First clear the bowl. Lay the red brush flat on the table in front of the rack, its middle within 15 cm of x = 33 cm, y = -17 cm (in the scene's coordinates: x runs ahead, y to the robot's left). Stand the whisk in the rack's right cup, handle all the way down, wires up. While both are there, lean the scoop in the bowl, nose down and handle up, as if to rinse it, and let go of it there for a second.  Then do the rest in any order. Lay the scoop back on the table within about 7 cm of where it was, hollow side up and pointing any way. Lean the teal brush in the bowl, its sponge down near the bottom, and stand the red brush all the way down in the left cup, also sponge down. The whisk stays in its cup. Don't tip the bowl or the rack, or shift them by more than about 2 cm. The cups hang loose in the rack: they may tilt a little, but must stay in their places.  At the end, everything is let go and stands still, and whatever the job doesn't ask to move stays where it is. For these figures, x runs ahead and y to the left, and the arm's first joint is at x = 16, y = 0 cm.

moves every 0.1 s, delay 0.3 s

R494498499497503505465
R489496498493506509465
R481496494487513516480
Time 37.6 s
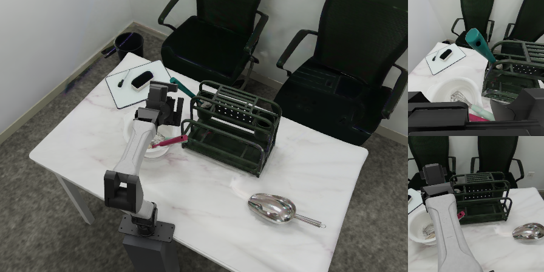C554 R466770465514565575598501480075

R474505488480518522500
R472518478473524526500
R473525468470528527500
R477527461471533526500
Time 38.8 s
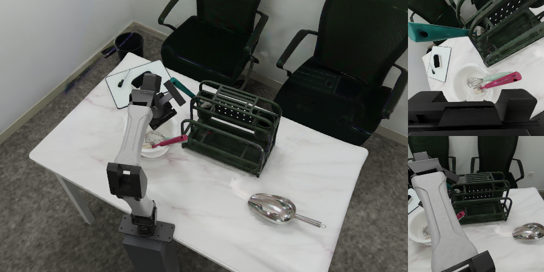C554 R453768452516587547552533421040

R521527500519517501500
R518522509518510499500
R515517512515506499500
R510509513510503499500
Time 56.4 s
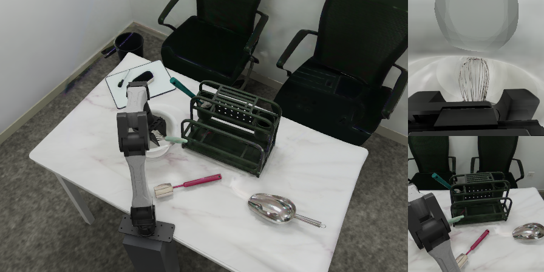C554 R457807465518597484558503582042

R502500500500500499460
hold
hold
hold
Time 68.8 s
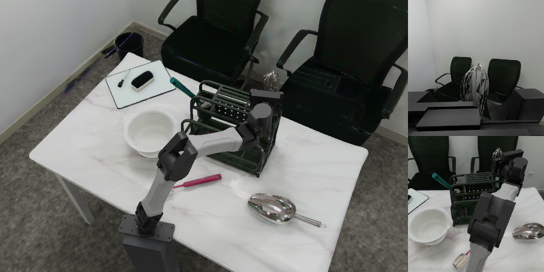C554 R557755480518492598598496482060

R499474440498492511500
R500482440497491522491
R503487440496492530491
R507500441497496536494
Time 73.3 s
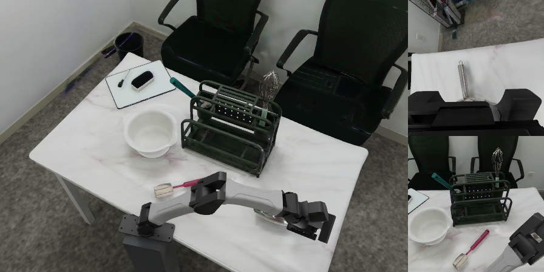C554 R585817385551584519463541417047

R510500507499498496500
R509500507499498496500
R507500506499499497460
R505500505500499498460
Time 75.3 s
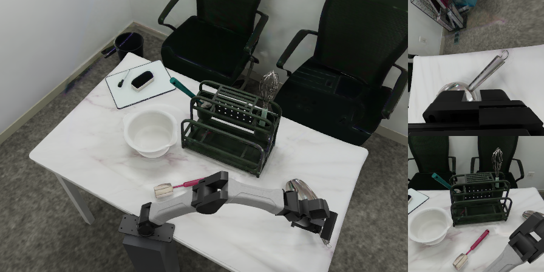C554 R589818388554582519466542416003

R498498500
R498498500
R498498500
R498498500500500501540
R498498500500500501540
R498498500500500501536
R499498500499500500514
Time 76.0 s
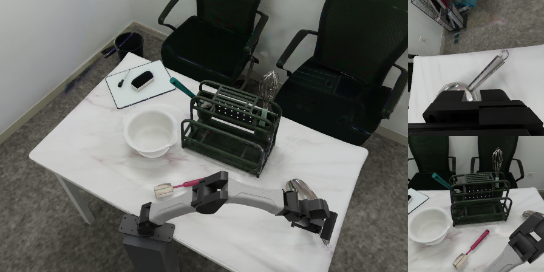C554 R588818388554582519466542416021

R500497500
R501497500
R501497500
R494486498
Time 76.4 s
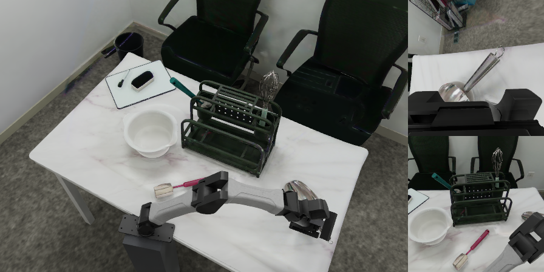C554 R588818388553582519465542416047

R488476496
R483467493500501500500
R483463490501502500500
R490473485505507501500
R495487483510512504500
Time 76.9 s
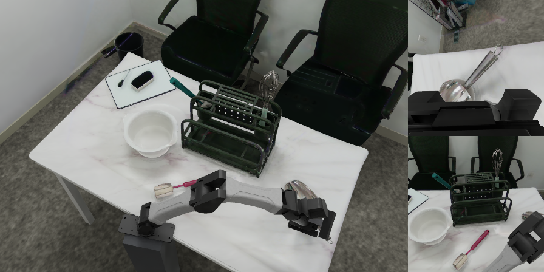C554 R585811387554582519466542416046

R502499484516517506500
R508501486520521507500
R517500491524523505500
R522505496527524506500
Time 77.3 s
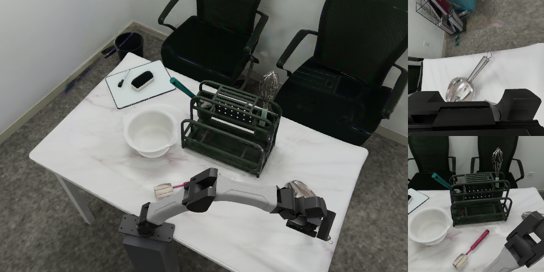C554 R582805382554582519459546421046

R522516500528523508500
R522523502528522509500
R518523503524518509500
R517519503521515506500
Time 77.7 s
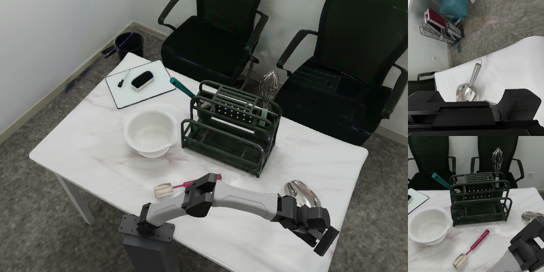C554 R587799378559578523444559443046

R515514502514510503500
R513512501510507502500
R512514500506504501500
R512515499505503501500
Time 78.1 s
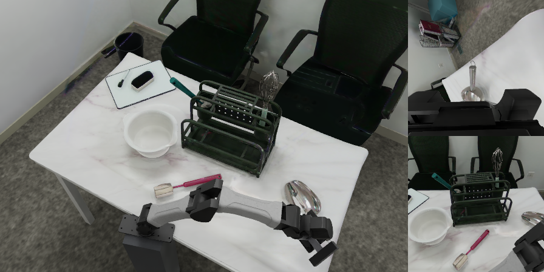C554 R589801379557577528432564463046

R512516499504502500500
R512516498503502500500
R509516498502502501500
R507511498
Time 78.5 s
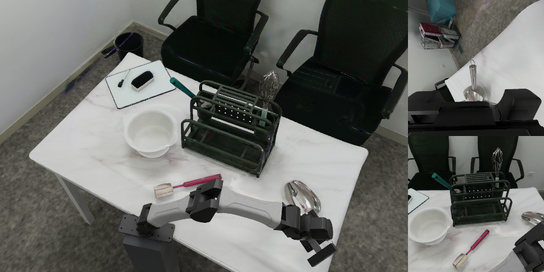C554 R590801380557576530431565466046

R505503498
R505495499
R504494499
R502496500
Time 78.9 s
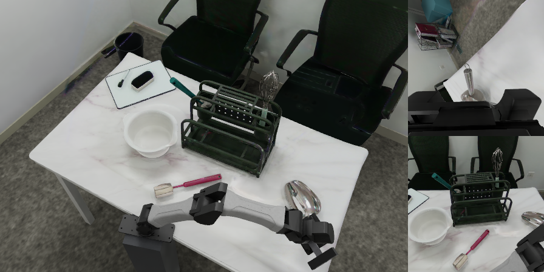C554 R591807379555577531429563469046

hold
R498501500
R498501501
R498501501
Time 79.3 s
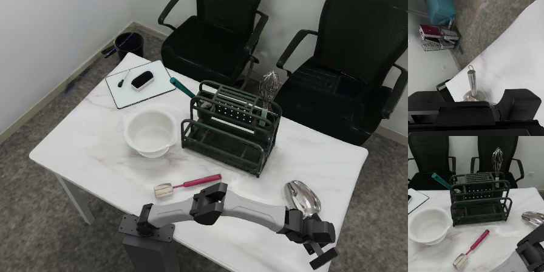C554 R593805379558576530431565469046

R498501501
R498501500
R498501501
R498501501
R498501500
R498501500
R503506504496502498500
R509511507491505496500
R516516509487508494500
R525509512483510489500
R532500512485508487500
R533496507489507488500
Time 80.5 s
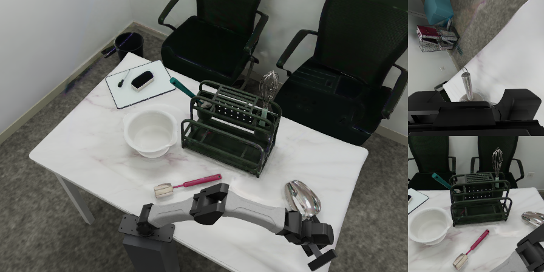C554 R592813379556579526428562469046

R531494499493506490500
R528500494495505493500
R522504494496504495500
R513509497497503498500
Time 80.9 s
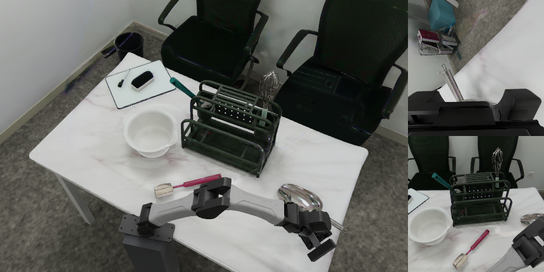C554 R598816385563576517432564465046

R507509498497503500500
R506507498497503500500
R506506498497503499500
R506506499498503499500
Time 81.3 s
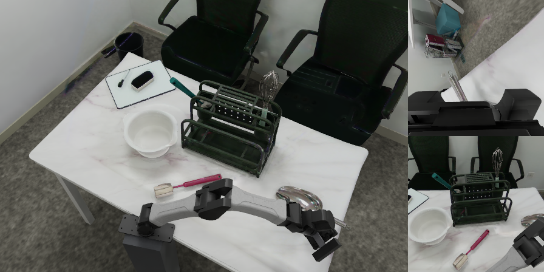C554 R602815384566574515434566465046

R506505500498502499460
R504504502499501500460
R502502503499500500468
R501498502500500500490
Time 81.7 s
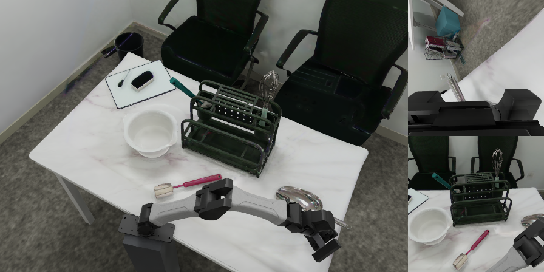C554 R603816383566574512433566465032

R501496501
R500496500
R499498499
R498500500
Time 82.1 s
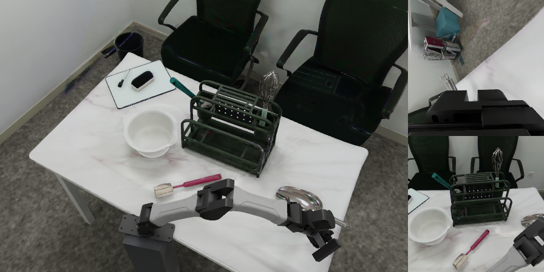C554 R604817383566574512433566465000

R498500500
R498500500
R498500500
R498500500
R498500500
R498500499
R498501499
R498501499
hold
R498501499
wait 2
R493491498500500500514
R488482497500500500506
R487476496498497498536
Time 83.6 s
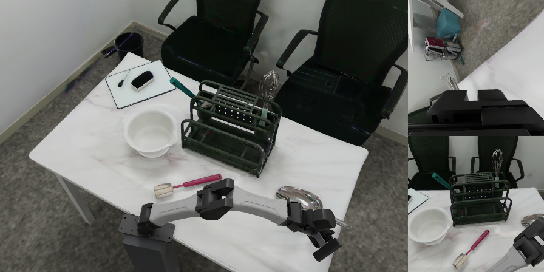C554 R604817383566574512433566465000

R487467496496495496527
R494461498493489491540
R499462498490485488527
R501470502490481487514
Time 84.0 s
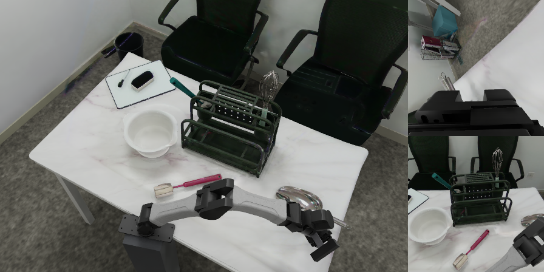C554 R601818384564576512431563464033

R503476506490478487500
R506477510491477485500
R509477512492476484500
R512477512493478483500
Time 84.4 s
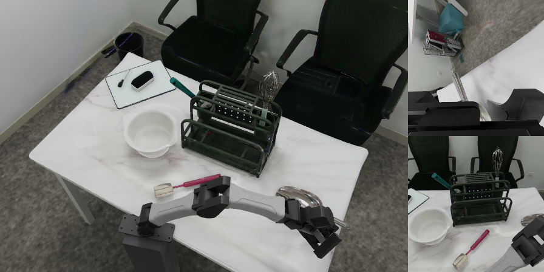C554 R600814384566574514440563451060

R512478512494481484500
R513479508496486486500
R512480506498490488500
R511481506499492490500
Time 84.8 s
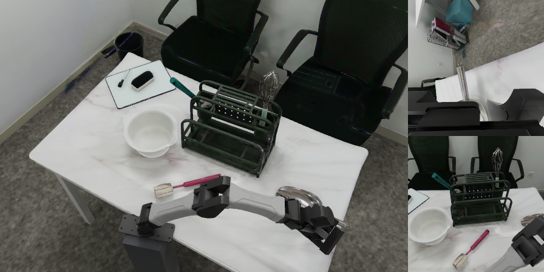C554 R600813385568570521453563438060

R510483505499493490500
R510484504499494491500
R509486504500495492500
R508487504500496493500
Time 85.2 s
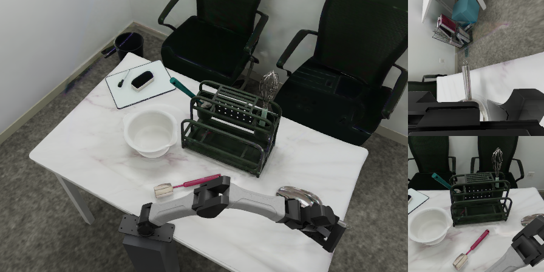C554 R601812386569569523458564435060

R506489503500497495500
R504492501500498496500
R502495501
hold
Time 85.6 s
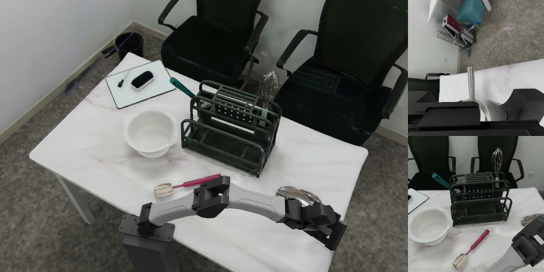C554 R602809387572565526464566433060

hold
R498500499
R498501499
R498501500
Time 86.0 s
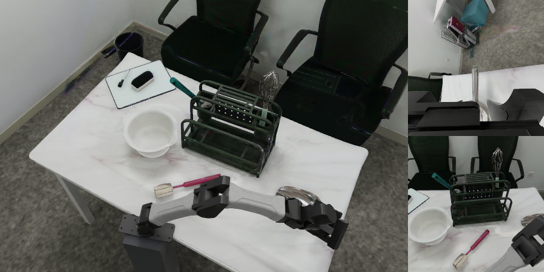C554 R603808387573563527467567433060

R498501500
R498501499
R498501499
R498501499
R498501500
R504505501
R509509502
R515513503
R519519505
R516530506500501504500
R511540508500501507500
R508541510501501509500
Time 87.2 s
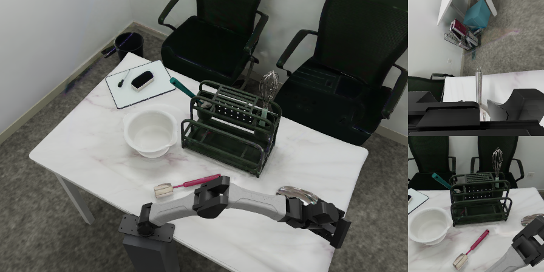C554 R608804387577558526471568433060

R508538509501501509500
R506533507500502508500
R503531506500502508500
R499530505500502508500
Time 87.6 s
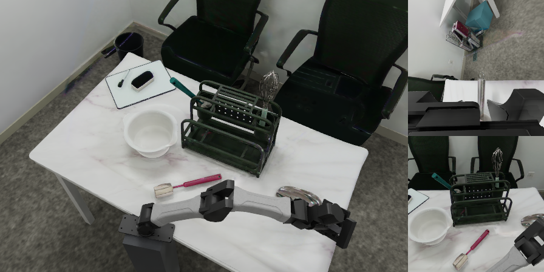C554 R613809388577558527472568432060

R498529504500502508500
R496529504501503509500
R497529503500503508500
R497529503500503508500
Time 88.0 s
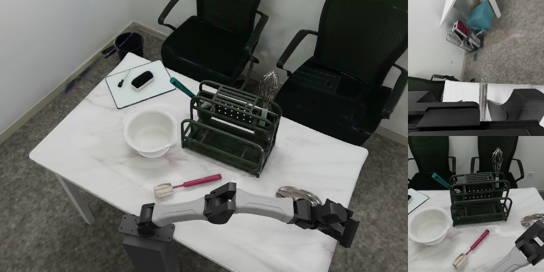C554 R615809389577558527473568432060

R497529503500502508500
R496527503500502508500
R496519502500502506500
R497507500500501503500
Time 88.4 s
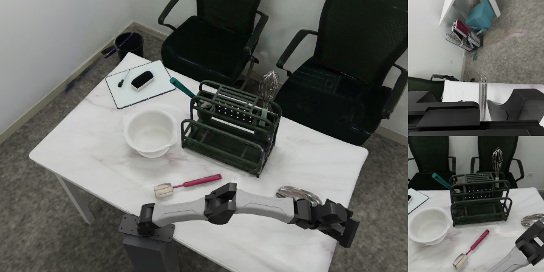C554 R615811389576559527471568432060

R500496499
R502493498
R502494499
R502494499
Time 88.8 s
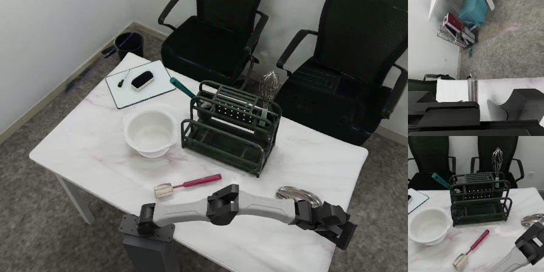C554 R613818390572565526465566433060

R502494499
R502494499
R502494499
R502494499
R502494499
R502494499
R502495499500500498460
R502495499500500498460
R502495499500500498460
R502495499500500498476
R501496499500500499484
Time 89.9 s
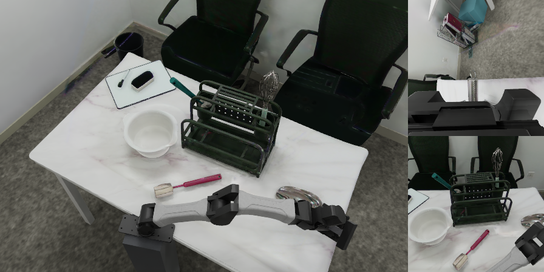C554 R613818390572564526465566433020

R501496499500500499484
R501496499500500499484
R501496500
R501496500
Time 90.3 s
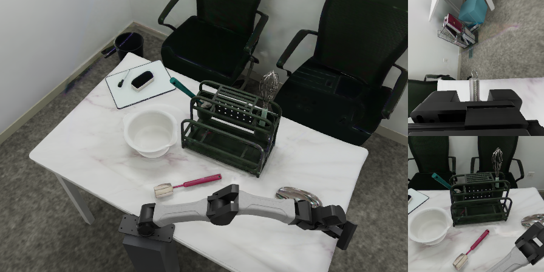C554 R613818390572564526465566433016

R501496500
R501496500
R501497500
R501496500
R500497500
R500497500
R500497500
R499498500
R499498500
R499498500
R499498500
R499498500
R499498501
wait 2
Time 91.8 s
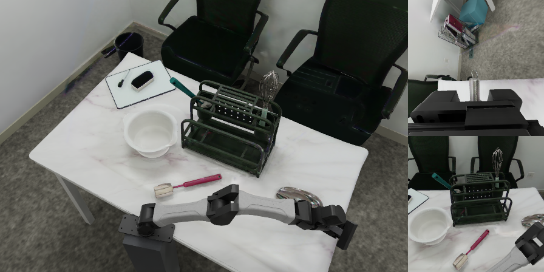C554 R614817390573564526466566433016

hold
hold
hold
R498492500
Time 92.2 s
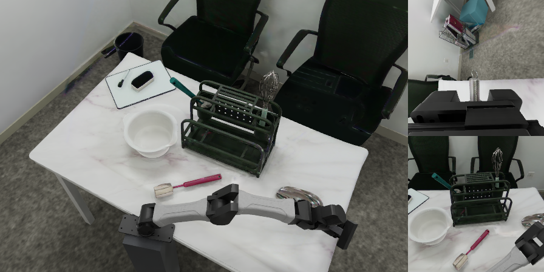C554 R614816390573563526466566433016

R497484501499499501490
R486474503498497504490
R476465506496495507490
R454463510494491513490
R437463515492488518490
R422468521491486523490
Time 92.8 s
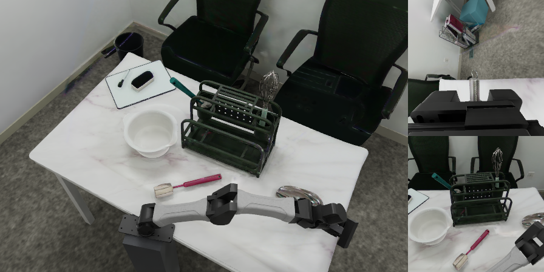C554 R612812390571565526466565432016

R412477526490484526490
R406489529491486530490
R402499528491488534490
R403502526492492534490
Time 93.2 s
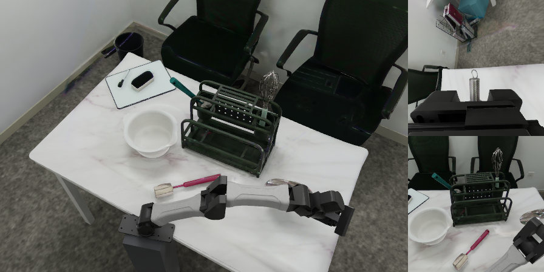C554 R596794393561574528468556423016

R404499524492494533490
R404493524492498530490
R407486525492501527490
R410481526493505522490
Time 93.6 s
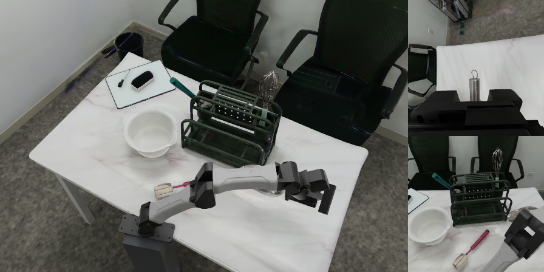C554 R567788403536589527464540416016

R415480526494508519490
R419481525494511515490
R424482524494513511490
R427484525493513507490
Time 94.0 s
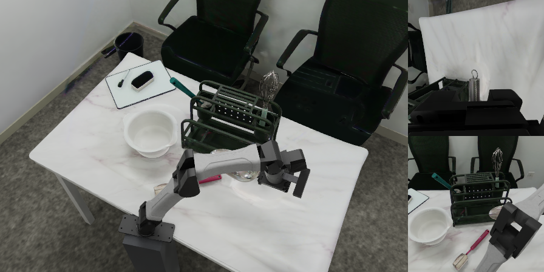C554 R545779411523595523460531414016

R430485525493513503490
R435489527491510499490
R439493528489507496490
R445498532488503491490
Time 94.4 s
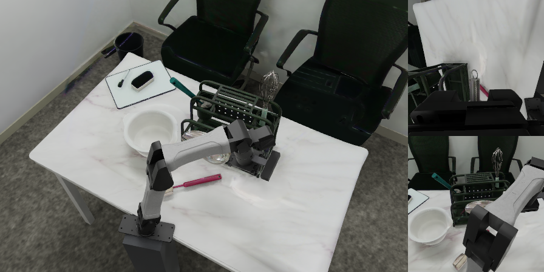C554 R521770420525595518455528415016

R450503533487501488490
R456506534490500482490
R463506536494500476490
R472506536501501471490
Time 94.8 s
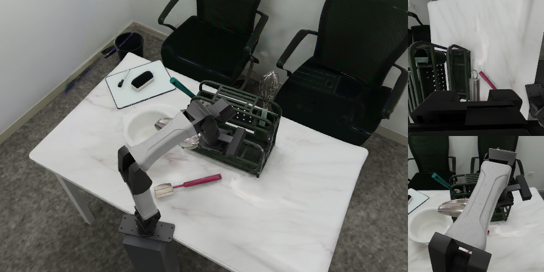C554 R499764433536592515463528411016

R481502540508501468490
R493501539513503469490
R499500539516505470490
R505500534515506475490
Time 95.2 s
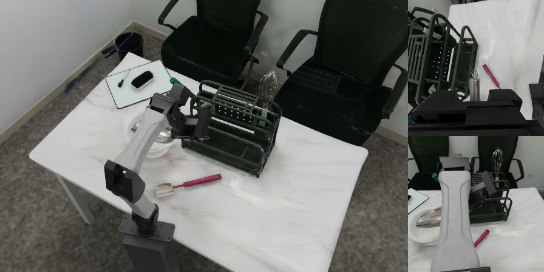C554 R481766442555582518482532407016

R506499530514506479490
R509495524511506486490
R509494518508506491490
R508494514506505495490
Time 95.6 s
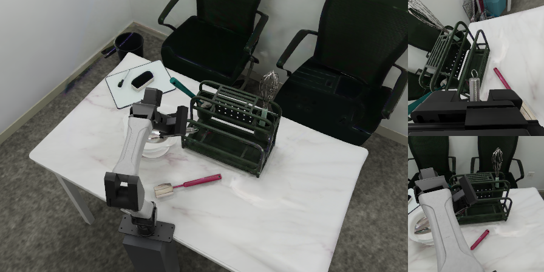C554 R478769449572564527493545411016

R505498512504503496490
R503500511503502497490
R503500510502502498490
R502502508
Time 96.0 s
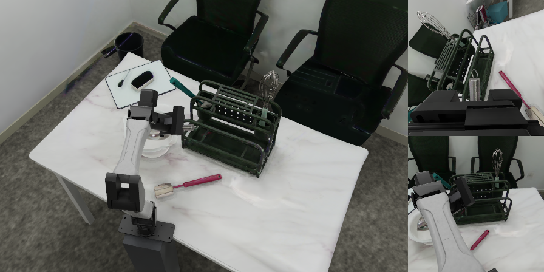C554 R479767452577557528494551414016

R501504506
R500505505
R500505504
R500502502
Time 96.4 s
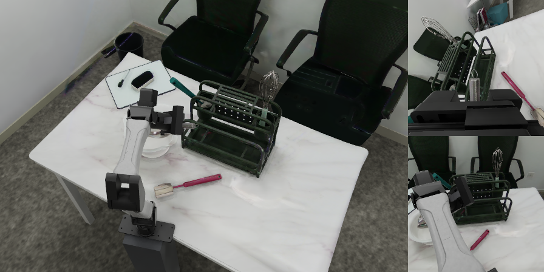C554 R480767453578555529493553416016

hold
hold
hold
R495506507500497493490
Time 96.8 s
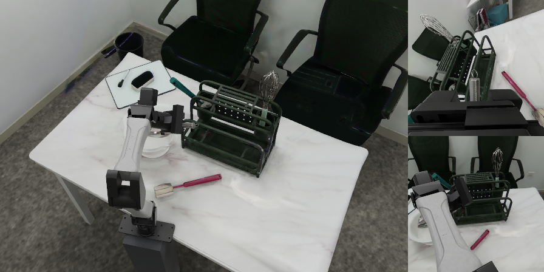C554 R480768454578556528493552415016

R491512513500495486490
R486522518500493479490
R486526519499494474490
R493525516500497475490
R499524514501500478490
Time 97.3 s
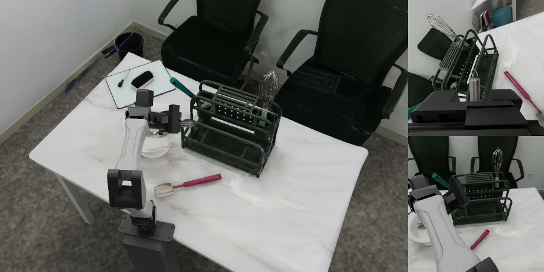C554 R476773457581548532503552415016

R505520508502502485490
R506517504502502490490
R504507503503501494490
R503502502502501496490
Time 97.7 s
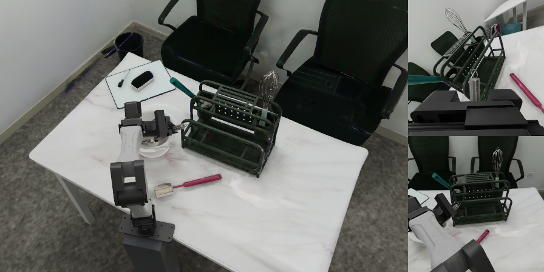C554 R473784461588532535517548414016

hold
hold
R501503498497500498490
R501503497496499498490
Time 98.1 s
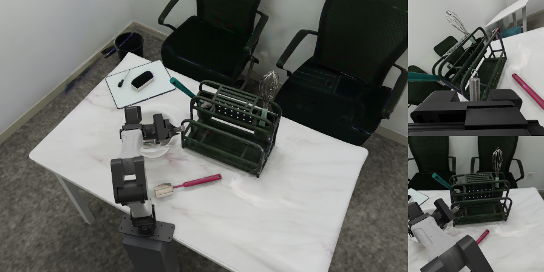C554 R474786462590527535518551416016

R501503497497499499531
R500503497497499499531
R500501498499500500528
R500501498498500500506
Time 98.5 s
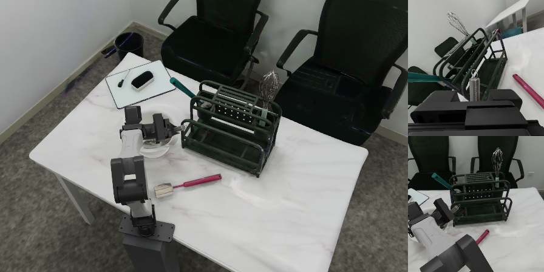C554 R474786462590526535518550415018

R500502498
R500502498
R500502498
R500502498
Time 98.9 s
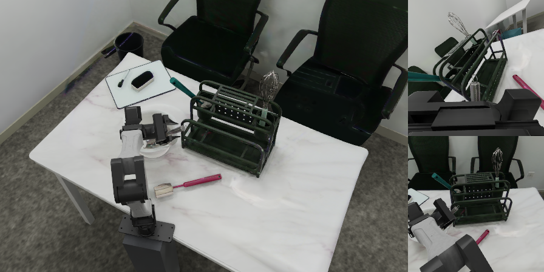C554 R474786462590526535518550415046

R500502498
R500502498
R500502498
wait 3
R493497498
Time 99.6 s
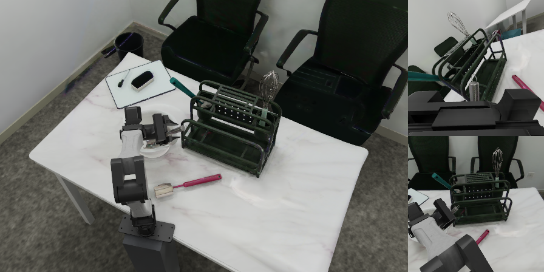C554 R474786462590526534519549415046

R487494496
R481490495
R480486494503501500500
R482487492503503499500
